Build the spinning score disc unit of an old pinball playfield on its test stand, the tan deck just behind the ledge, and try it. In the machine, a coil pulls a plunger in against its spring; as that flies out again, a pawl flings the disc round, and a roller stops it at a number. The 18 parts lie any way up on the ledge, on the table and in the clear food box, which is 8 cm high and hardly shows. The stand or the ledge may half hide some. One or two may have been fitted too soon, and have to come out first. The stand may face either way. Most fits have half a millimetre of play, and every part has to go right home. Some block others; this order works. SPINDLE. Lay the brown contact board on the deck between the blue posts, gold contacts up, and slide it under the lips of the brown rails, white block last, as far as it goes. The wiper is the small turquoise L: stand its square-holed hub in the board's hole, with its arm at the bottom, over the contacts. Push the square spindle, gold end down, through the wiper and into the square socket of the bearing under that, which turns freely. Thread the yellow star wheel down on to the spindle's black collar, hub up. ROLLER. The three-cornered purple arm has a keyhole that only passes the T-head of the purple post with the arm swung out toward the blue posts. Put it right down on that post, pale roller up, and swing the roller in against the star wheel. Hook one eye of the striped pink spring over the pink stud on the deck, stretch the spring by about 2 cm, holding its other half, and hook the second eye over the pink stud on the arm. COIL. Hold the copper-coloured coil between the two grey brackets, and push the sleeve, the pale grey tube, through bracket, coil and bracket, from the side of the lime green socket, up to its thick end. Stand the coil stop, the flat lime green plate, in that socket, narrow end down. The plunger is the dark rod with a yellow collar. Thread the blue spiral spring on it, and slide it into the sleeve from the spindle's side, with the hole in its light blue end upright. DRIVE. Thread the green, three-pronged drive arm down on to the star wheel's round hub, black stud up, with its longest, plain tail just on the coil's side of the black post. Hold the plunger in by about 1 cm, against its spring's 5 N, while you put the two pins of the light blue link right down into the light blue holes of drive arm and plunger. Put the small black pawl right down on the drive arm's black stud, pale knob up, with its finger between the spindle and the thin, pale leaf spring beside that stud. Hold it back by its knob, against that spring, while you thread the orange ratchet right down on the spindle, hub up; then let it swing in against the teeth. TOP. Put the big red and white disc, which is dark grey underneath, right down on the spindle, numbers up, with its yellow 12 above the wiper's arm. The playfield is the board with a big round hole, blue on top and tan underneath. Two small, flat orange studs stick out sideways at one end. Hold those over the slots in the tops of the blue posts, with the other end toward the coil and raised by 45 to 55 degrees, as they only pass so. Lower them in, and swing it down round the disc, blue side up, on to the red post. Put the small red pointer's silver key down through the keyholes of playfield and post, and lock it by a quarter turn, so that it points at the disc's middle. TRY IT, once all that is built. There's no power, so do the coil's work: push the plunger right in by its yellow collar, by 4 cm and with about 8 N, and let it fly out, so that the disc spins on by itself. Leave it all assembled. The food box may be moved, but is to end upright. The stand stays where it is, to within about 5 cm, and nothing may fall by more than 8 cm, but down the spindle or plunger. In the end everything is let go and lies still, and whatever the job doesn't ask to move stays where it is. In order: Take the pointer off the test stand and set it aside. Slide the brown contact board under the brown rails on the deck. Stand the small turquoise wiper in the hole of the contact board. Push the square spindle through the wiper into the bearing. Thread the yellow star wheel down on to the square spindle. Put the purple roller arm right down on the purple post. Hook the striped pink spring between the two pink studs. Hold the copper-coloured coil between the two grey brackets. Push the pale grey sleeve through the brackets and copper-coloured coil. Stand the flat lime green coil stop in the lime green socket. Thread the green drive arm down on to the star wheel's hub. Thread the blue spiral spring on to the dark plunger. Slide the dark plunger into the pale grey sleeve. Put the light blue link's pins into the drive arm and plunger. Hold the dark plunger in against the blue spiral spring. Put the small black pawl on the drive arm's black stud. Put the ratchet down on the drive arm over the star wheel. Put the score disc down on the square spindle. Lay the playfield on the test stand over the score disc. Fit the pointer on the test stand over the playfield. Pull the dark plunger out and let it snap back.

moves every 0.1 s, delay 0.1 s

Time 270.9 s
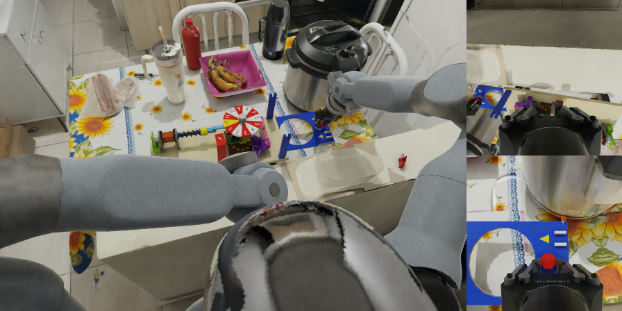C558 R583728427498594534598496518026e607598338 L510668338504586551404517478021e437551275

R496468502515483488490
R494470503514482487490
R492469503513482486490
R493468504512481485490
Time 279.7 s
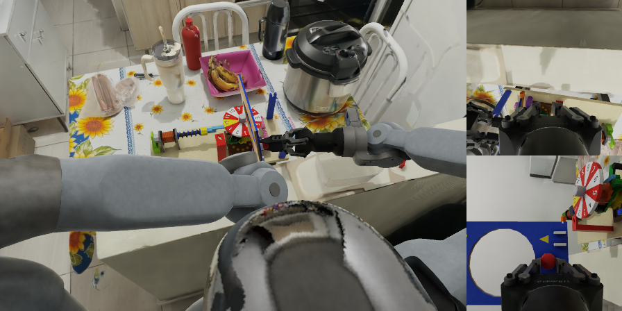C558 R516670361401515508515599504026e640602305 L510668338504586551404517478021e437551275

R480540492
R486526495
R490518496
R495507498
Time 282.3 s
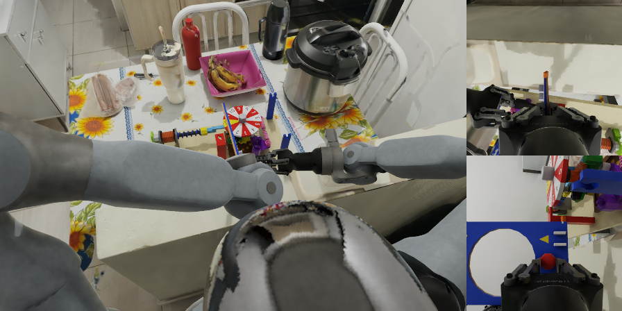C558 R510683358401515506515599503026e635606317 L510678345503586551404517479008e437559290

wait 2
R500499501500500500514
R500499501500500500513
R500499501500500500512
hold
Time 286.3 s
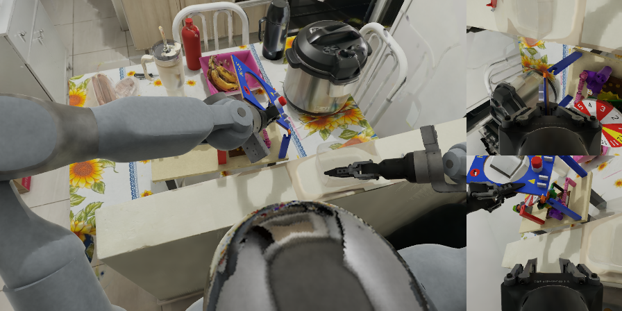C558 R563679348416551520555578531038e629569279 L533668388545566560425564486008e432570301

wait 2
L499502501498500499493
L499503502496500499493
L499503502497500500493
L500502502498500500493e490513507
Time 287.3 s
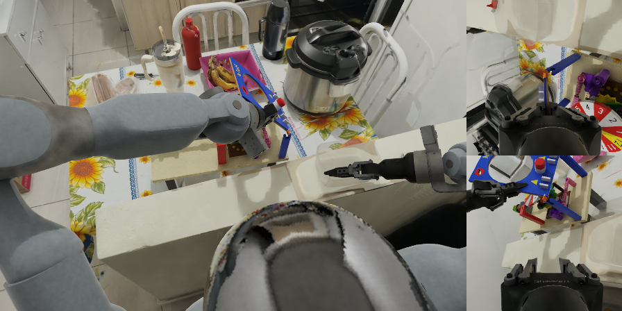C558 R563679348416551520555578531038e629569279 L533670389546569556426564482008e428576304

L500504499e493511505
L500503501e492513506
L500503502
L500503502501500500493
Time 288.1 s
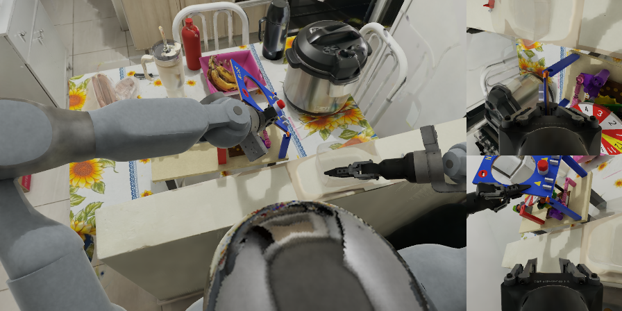C558 R563679348416551520555578531038e629569279 L533673389545568558424564485008e426580306

L500502500502500499493
L500503500503500500493
L500502500
L500503500
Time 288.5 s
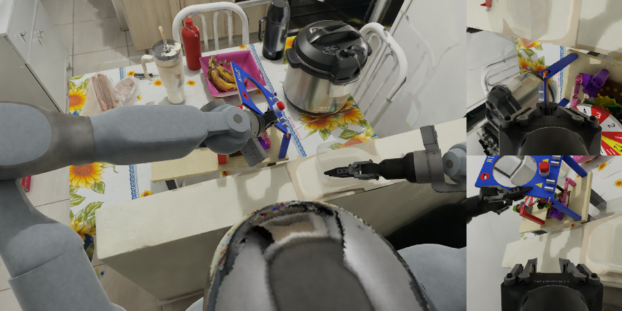C558 R563679348416551520555578531038e629569279 L533674388546566559425564486008e425583307

L500504499e495510504
L500504499e494511504
L500503499
L500503499
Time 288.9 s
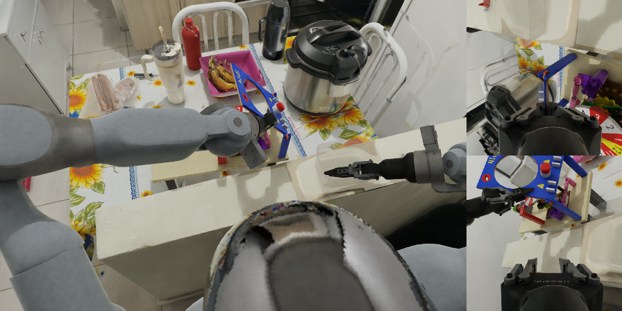C558 R563679348416551520555578531038e629569279 L533675388546566560425564486008e424585308

L499504499
L499503499
L500502499
L500500500e496508503
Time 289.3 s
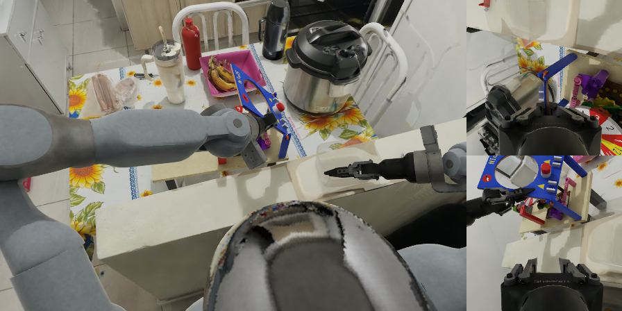C558 R563679348416551520555578531038e629569279 L533675388546566560425565486008e423586308

Le495508503
hold
hold
hold
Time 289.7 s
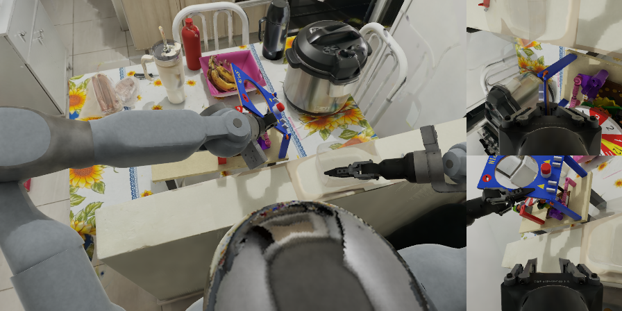C558 R563679348416551520555578531038e629569279 L533675388546566560425564486008e420589309

L498503499501500494493
L496506499502500489493
L495508499502500485493
L495508499502500484493
L495509499502500483493
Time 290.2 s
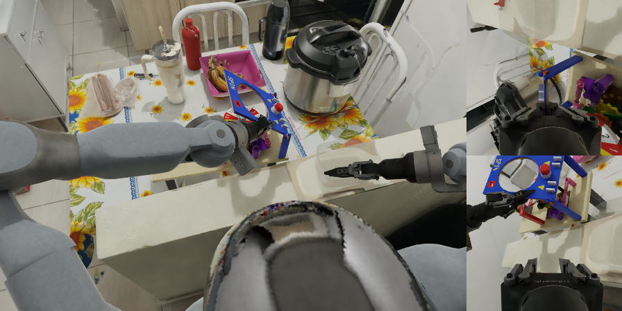C558 R563679348416551520555578531038e629569279 L532676388556556562436576489008e413596308

L496509498502500483493
L496509498502500482493
L496509499502500482493
L497509499502500482493
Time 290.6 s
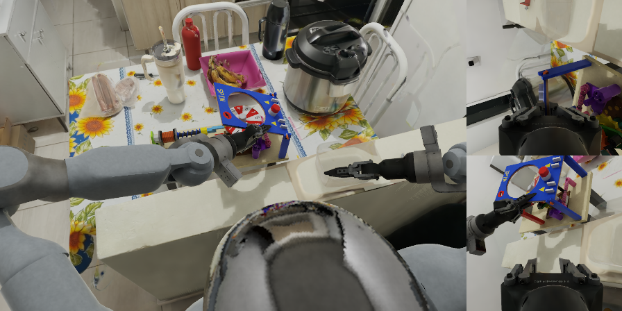C558 R563679348416551520555578531038e629569279 L530679388568537564458590493008e404611305

L497510499502500483493
L498510500502500483493
L498509500502500483493
L499509500502500483493
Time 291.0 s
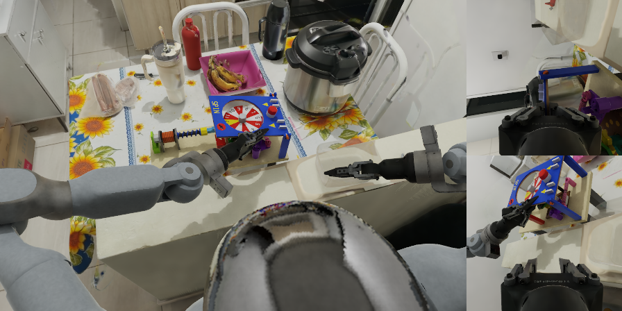C558 R563679348416551520555578531038e629569279 L529682388575513565485599497008e400627304

L500509500502500483493e510522508
L500506500501500490493e510506508
L501503500
hold
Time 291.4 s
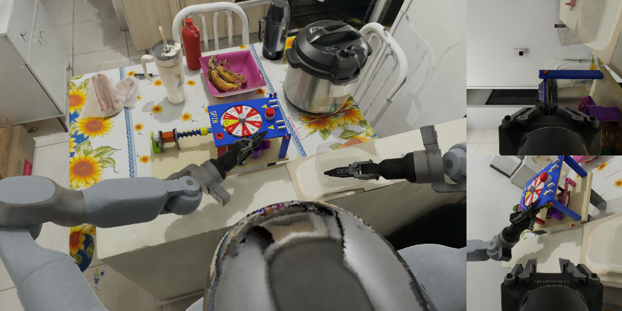C558 R563679348416551520555578531038e629568278 L529685388576500565500600500008e401635305

hold
R513500503502504497491 L501500500500500500521
R526501506505509493491 L501500500500500500521
R542501509508515488493 L496500496500500500518e504484505
R550502510509517485500 L491500491500500500506e502479503
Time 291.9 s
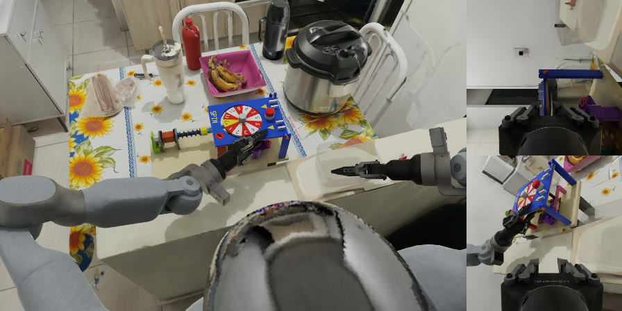C558 R571679350422555530563572530031e627565275 L528685388576500566500600500024e401634305

R554504510509518484500 L482500482
R553506511509519485500 L474501475
R552508510509519485500 L482500483
R551510509508518485500 L497499491e502488501
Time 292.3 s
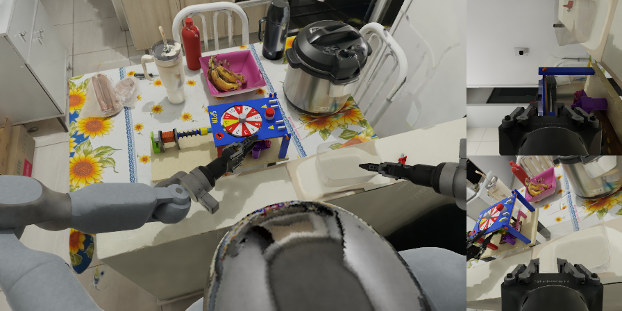C558 R592682356447564556583552520030e620559266 L520685382575501566499600500027e398628302

R550513508508518484500 L502497497e508486507
R550515509508518484500 L502500498
R546520507508518485500 L501500498
R544525506508518486500 L501500498
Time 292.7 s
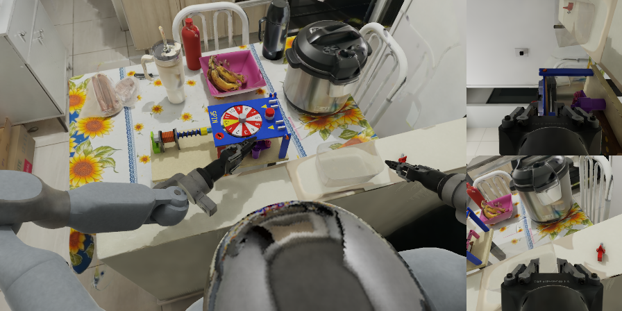C558 R617687362485562577597526499030e622561268 L520685381576500565499600500027e399624303

R538533505507518486500 Le505492504
R535539505507518485500 Le507490505
R521539502505515488500e545555526
R512538500504512491500e548566499
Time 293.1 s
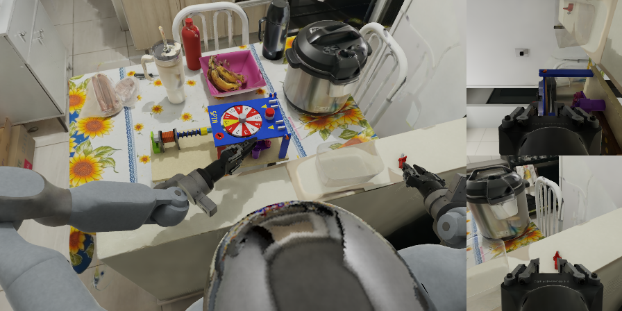C558 R633701365518553583597505476030e634574278 L520685380576500565500600500027e400623304

R505524503504508495500
R503517502503506497500
R503507502502503498500e510520497 Le506492504
R501504501 Le505493504
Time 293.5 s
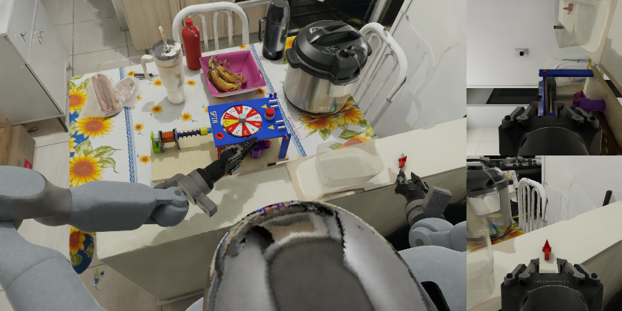C558 R634708365528548583595501468030e644590279 L520685380576500566500600500027e400623304

R502500501
hold
hold
R505507513499501500500
R508514526499502501500
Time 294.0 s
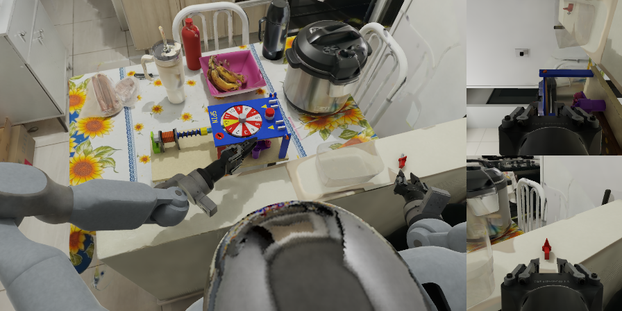C558 R634710366529549583594501467030e646594278 L520685380576500565500600500027e401621305

R508511527
R508507519e508521494
R507506513e507517492
R506505512
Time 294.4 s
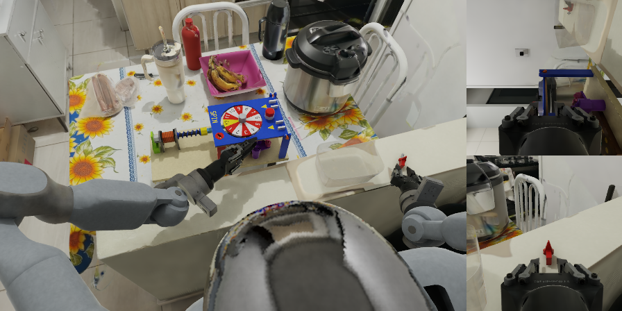C558 R636714374529549582594502466030e649600278 L520685380576500565500600500027e401621305

R504504508500501500487
R503502505500501500487
R502500503500500500473
R501500501500500500480
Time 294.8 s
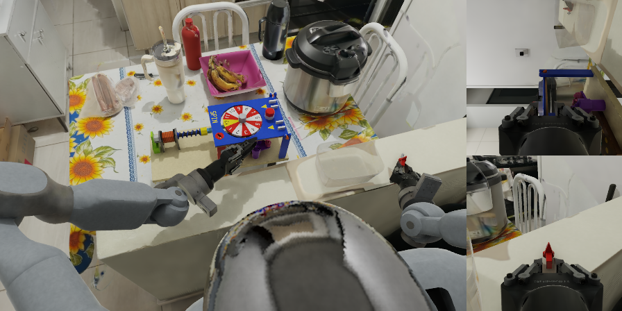C558 R638715377530549582594502465011e650604278 L520685380576500565500600500027e401621305

R501500500500500500489
R501499500500501500491
R501499500500501500491
R500500500500500500491
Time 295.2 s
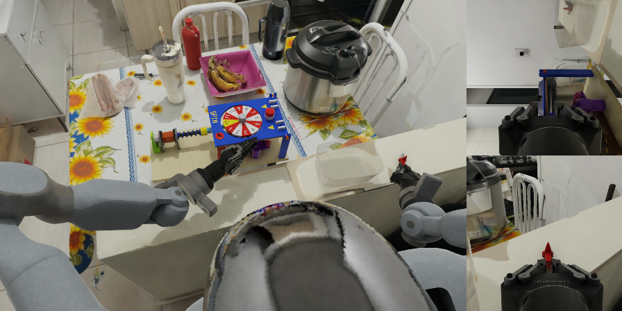C558 R638715377530549582594502465010e650604277 L520685380576500565500600500027e401621305

R499494500
R500489500
R500473501e496483481
R500462501e492475474
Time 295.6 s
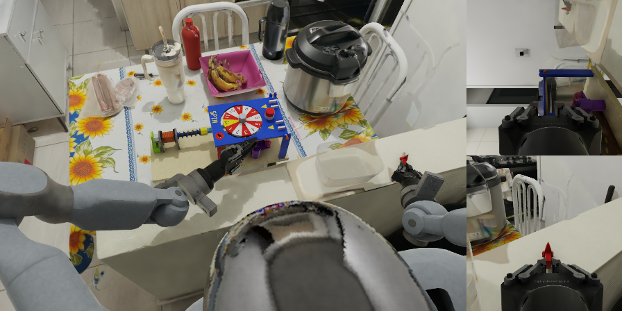C558 R638711377530549582594501465010e649601275 L520685380576500565500600500027e401621305

R500472501
R499489500
hold
hold
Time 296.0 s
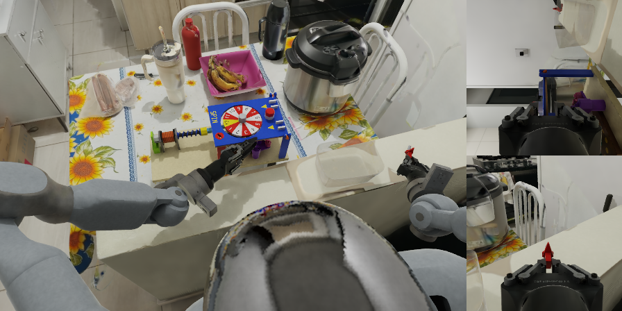C558 R638704377530549582594502465010e648595270 L520685380576500565500600500027e401621305

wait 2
R497490500499496495491 L490500492
R493481501498491490491 L480500484
R485473502495487485491 L471492482500501503500
R480469501493485482491 L469482482500502505500
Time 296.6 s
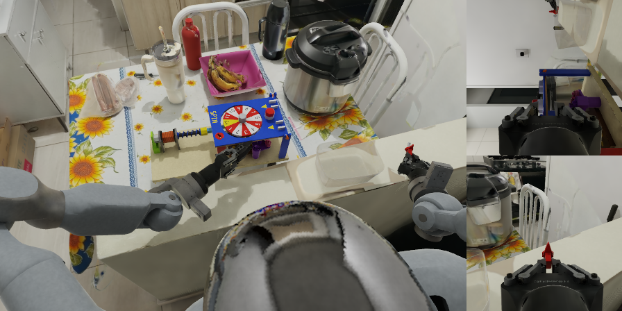C558 R636699377527548583596491473010e646591269 L515685376576501565499600500027e397618301

R473468503493483481491 L464471493501503508500
R471471502493483480491 L462469500500504511500
R468475503493483480491 L456470508502504512500
R466477503493483480491 L452476508502505511500
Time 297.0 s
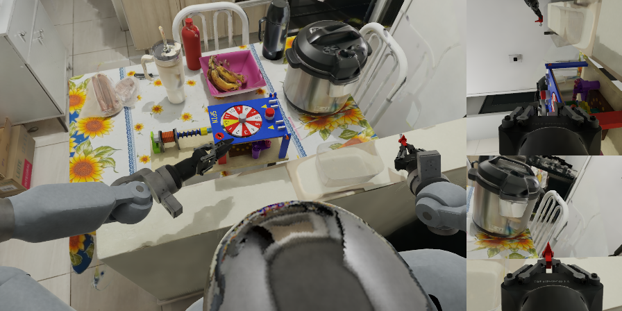C558 R626687378521549584593463498010e639580266 L501674373579511560486599500027e389604285

R465480503494483481491 L447485510501504512500e483485456
R464481503494482481491 L445485513502504512500e485492460
R463484503493482481491 L445487513502505511500
R462485503494482481491 L444490514503505512500
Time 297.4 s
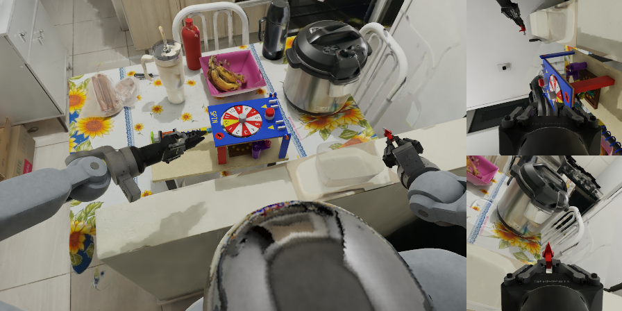C558 R610679379514553584573437527010e632570267 L480667374582525552469595504027e384595268

R461487503494482481491e479478513 L442493514503504512500
R461488503494482480491e476477514 L442493514502504511500
R461489503495481480491 L442494514502505511500
R460491503495480481491 L441495514502506511500
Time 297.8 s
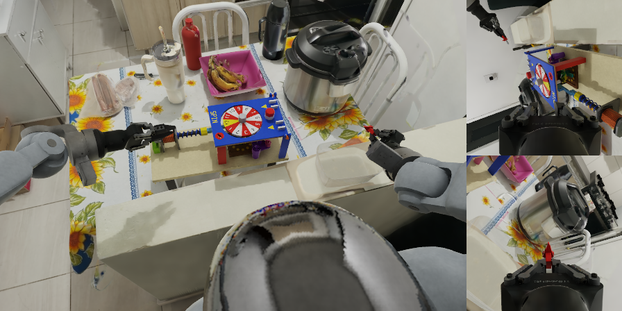C558 R597674380509555583548425545010e624563270 L461665376581536545456589508027e383593263

R461492503494481481491 L449497513502505509500
R462492503495481481491 L457498513501503508500
R461492503496480481491 L471500508500502505500e510488512
R462494503495480481491 L480499507501501503500e513485513
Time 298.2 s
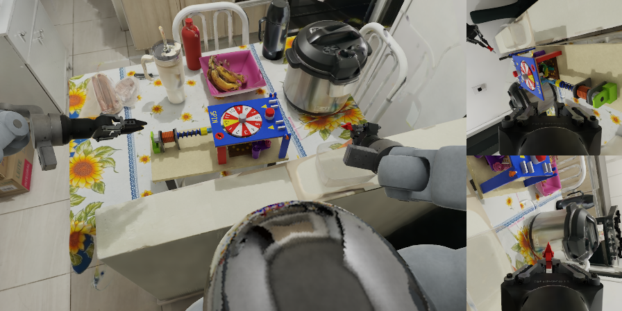C558 R580670380501560580507420560010e612554275 L443664380580545539447583513027e384592265

R461494503496480482491 L488502503501501503500
R463493505497480482491 L493501502
R463495504496480482491 L498500502e511487508
R462495505497480482491 Le515483510
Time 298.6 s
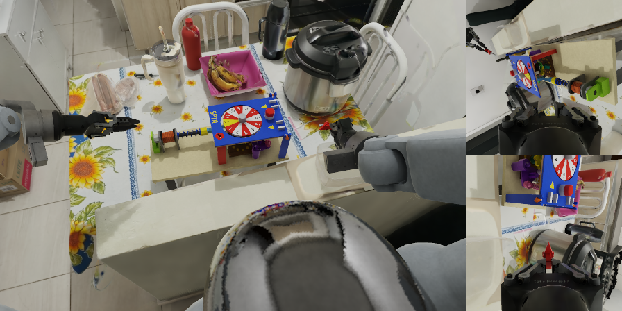C558 R565669380496565576469427561010e597548277 L440664380580546539445582514027e387588268

R461494505497479483491 L498501501
R461496504497478483491 L497501500
R462495506498478483491e493499509 Le513487509
R462497505497479484491e503503513 Le518482513
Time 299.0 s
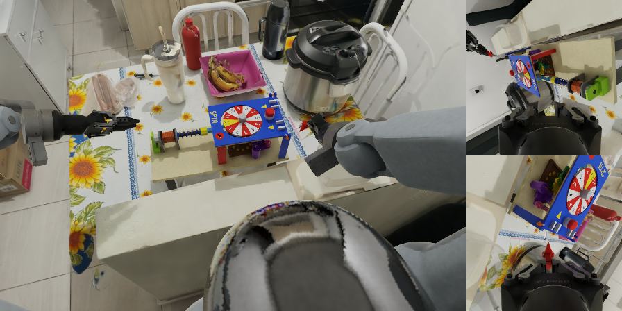C558 R550667381491570571435442548010e585544279 L440664380580546539445582514027e390584271

R459496506498479486491
R459497505498478486491
R461499504498477485491e499503517 Le515487510
R462499505498477486491e509506522 Le519485513
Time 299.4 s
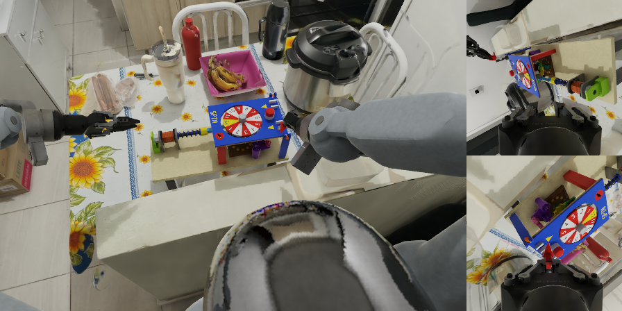C558 R535666382486574565412461525010e581544283 L440664380580546539445582514027e394581273

R459500504498477488491
R460499505498477488491
R461501504498477487491e502508526
R462501506499477488491e511512532 Le517488512
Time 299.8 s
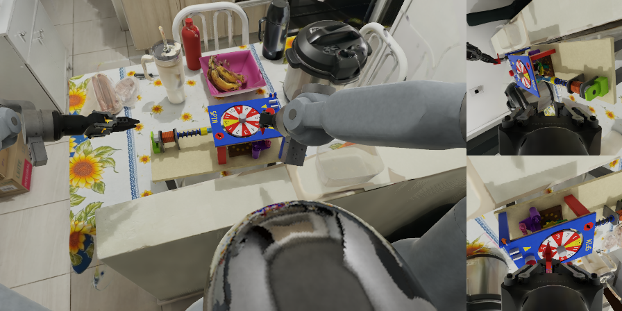C558 R520667382481579558402480495010e580546291 L439665380579547539444582514027e397578276

R458502504498476491491 Le520487514
R460502504499475490491
R461504505499475490491e500514532
R462506504499475491491e505519538
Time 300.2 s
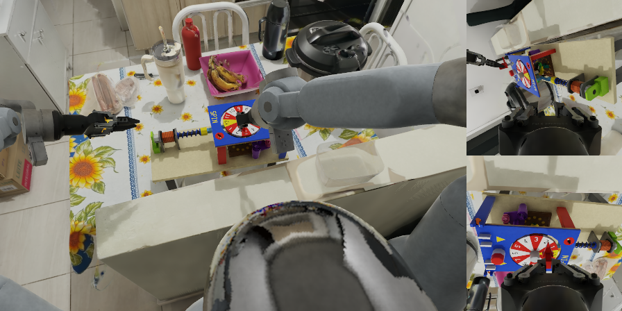C558 R506668383475583549407493464010e579549300 L440664380579547539444582514027e401576278

R466507504498480495491 Le515492511
R472507503498483496491 Le518491513
R482507503498488496491e504516524
R488505502498492498491e510516523
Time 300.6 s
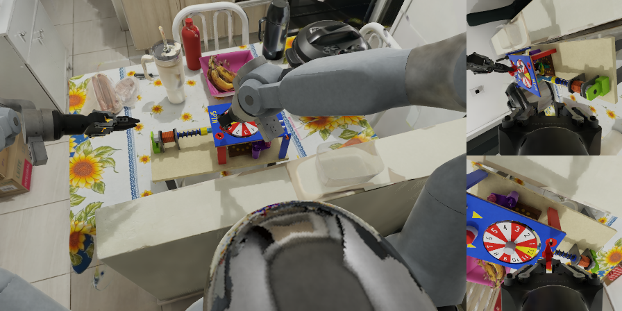C558 R494671383470587539421501438010e579554312 L440664380579547539444582515027e404574281

R493502501499496500491
R497500501 Le507497506
Le507497505
hold
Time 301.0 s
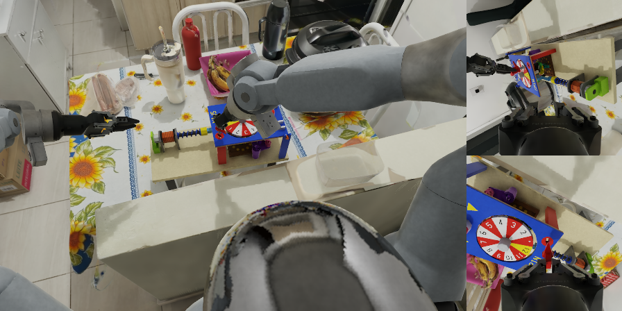C558 R492672383469587538423501436010e580557316 L440664380579547539444582514028e405573281

hold
hold
hold
hold
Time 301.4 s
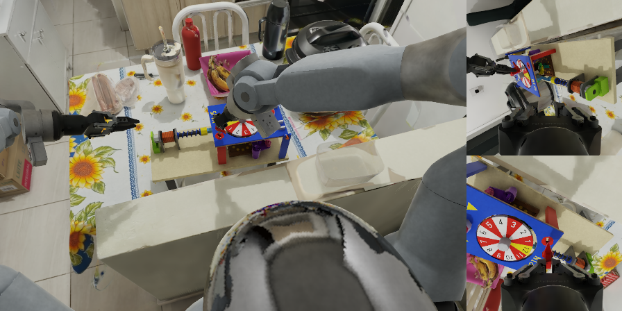C558 R492672384469587538423501436010e580557316 L440664380579547539444582514028e406573282

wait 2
R500503500
R500505500
R500505500
R500505499e508509509
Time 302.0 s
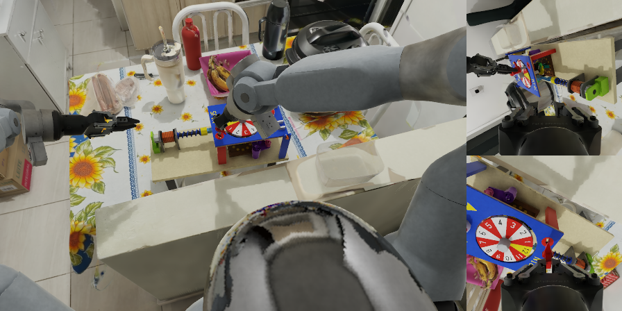C558 R492673384469587537424500436010e580558317 L440664380579547539444582514028e406573282

R501507499e510510511
R499506497
R499504498
R499503500
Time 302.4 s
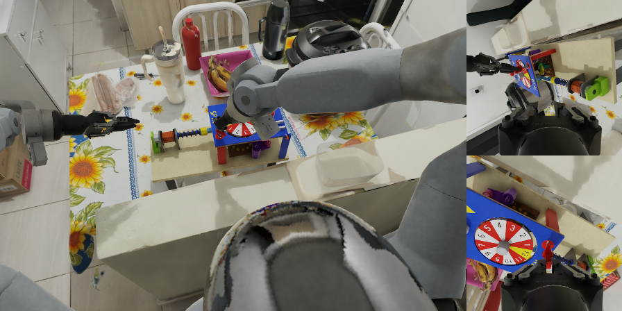C558 R492675384469587537424501436010e582561320 L440664380579547539444582514028e406573282

R500504500e505507507
R500504500e507507507
R500504498
R501504498
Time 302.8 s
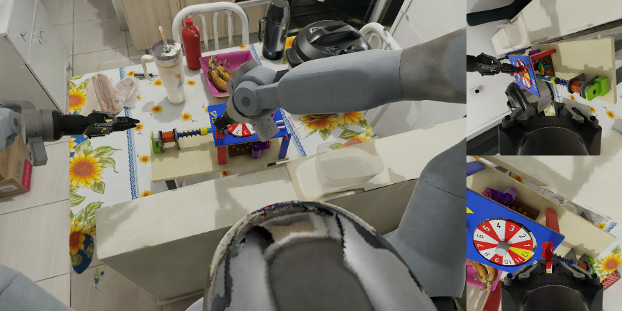C558 R492676384469587538424501436010e583562322 L440664380579547539444582514028e406573282

R501504499
R500504500
R501504500
R501504500e505507506
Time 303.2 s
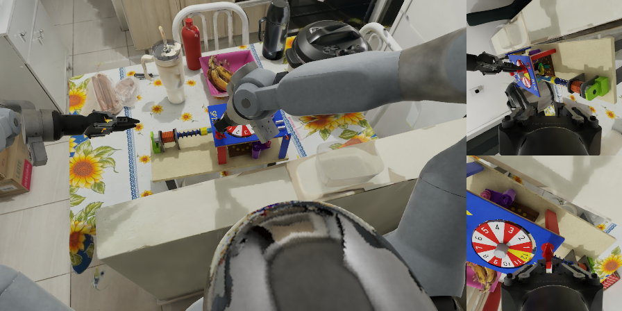C558 R492677384469587537424501435010e584563323 L440664380579547539444582514028e406573282

R501504500e506507506
R500504499
R501505499
R501507499
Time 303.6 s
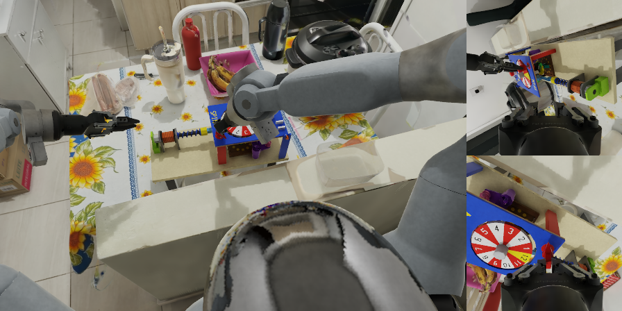C558 R492678384469587538424501435010e585565324 L440664380579547539444582514028e406573282

R501508499
R500500500
R500500500
hold
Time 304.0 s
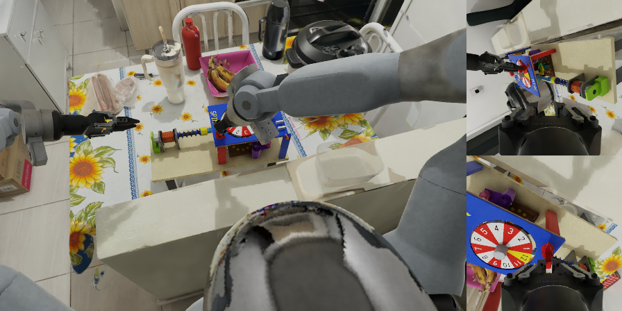C558 R492678384469587538424501435010e585565324 L440664380579547539444582514028e406573282

hold
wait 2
R500499500501500501491
R500498499
R501497499502500501491
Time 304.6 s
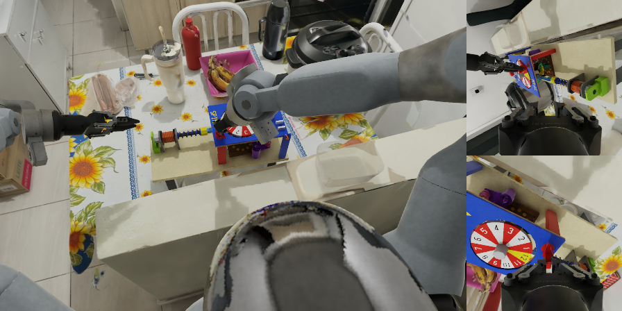C558 R492678384469587538424501435010e585565324 L440664380579547539444582514028e406573282

R501496500
R501497500502500501491
R501497500503500501491
R501499499
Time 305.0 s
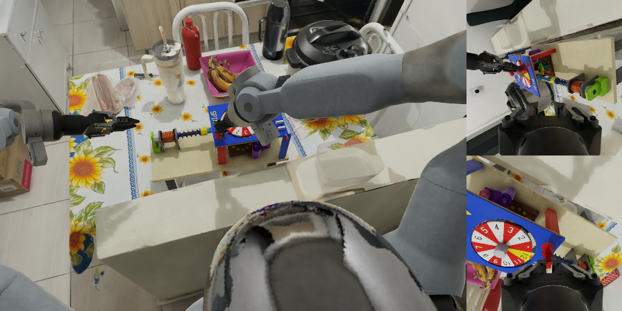C558 R492677384468586540424501435010e586564323 L440664380579547539444582514028e406573282

R501501500e505504502
R501502501e505505503
R500503500
R500503499
